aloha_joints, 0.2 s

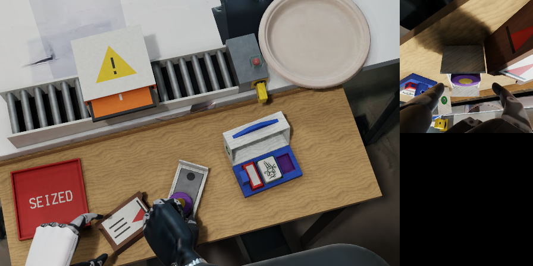R joints -22 8 54 -7 -127 -5 57, 345 83 0, 54 -28 -79, 47 88 0, 57, tips -17 74 179, -18 147 188, -23 86 125, -40 84 125, -57 84 117. L joints -15 65 -58 -22 7 9 31, 319 211 49, 21 -79 -58, 90 -7 42, 61, tips 21 84 170, 21 164 175, 26 105 118, 46 107 114, 62 108 107. Camera 123 74 1121, 31 -5 -95, -17 -99 0
[-0.254, 1.141, -1.006, -0.384, 0.130, 0.162, 0.543, 0.65, 0.021, 0.084, 0.170, 0.021, 0.164, 0.175, 0.026, 0.105, 0.118, 0.046, 0.107, 0.114, 0.062, 0.108, 0.107, -0.376, 0.139, 0.941, -0.125, -2.211, -0.094, 0.994, 0.63, -0.017, 0.074, 0.179, -0.018, 0.147, 0.188, -0.023, 0.086, 0.125, -0.040, 0.084, 0.125, -0.057, 0.084, 0.117]

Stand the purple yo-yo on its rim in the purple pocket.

[-0.254, 1.141, -1.006, -0.384, 0.130, 0.162, 0.543, 0.70, 0.021, 0.085, 0.170, 0.021, 0.164, 0.175, 0.026, 0.105, 0.118, 0.046, 0.107, 0.114, 0.062, 0.108, 0.107, -0.381, 0.137, 0.938, -0.122, -2.212, -0.094, 0.999, 0.69, -0.017, 0.075, 0.179, -0.018, 0.147, 0.188, -0.023, 0.086, 0.125, -0.040, 0.084, 0.125, -0.057, 0.084, 0.117]
